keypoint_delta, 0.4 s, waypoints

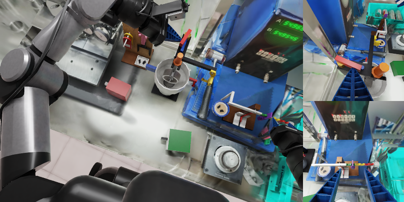R 430 586 91, 23 71 67, 95 0 -32, 49. L 120 576 362, 80 59 -8, -10 0 -99, 0. Camera 882, 6 96 26, 100 -6 0

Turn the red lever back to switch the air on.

R500500500496500501504500498 L507499496499499498499499498
